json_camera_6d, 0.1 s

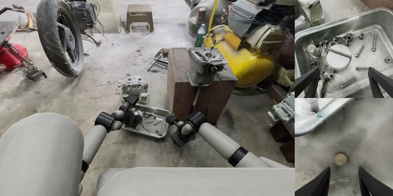R 156 216 737, -11 54 83, 80 -45 39, 40. L -63 95 764, 45 7 89, 79 43 -44, 70. Base. Camera 723, -1 -68 -73
{"right": {"position": [0.156, 0.216, 0.737], "rotation": [-0.587, -0.712, 0.385, 0.802, -0.448, 0.395], "gripper": 0.040}, "left": {"position": [-0.063, 0.095, 0.764], "rotation": [0.418, -0.898, -0.140, 0.787, 0.434, -0.439], "gripper": 0.070}, "base": [0.000, 0.000, 0.000]}

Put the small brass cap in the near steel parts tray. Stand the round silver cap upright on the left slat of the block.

{"right": {"position": [0.153, 0.219, 0.747], "rotation": [-0.586, -0.715, 0.380, 0.803, -0.450, 0.392], "gripper": 0.040}, "left": {"position": [-0.059, 0.095, 0.779], "rotation": [0.420, -0.896, -0.142, 0.788, 0.438, -0.433], "gripper": 0.072}, "base": [0.000, 0.000, 0.000]}
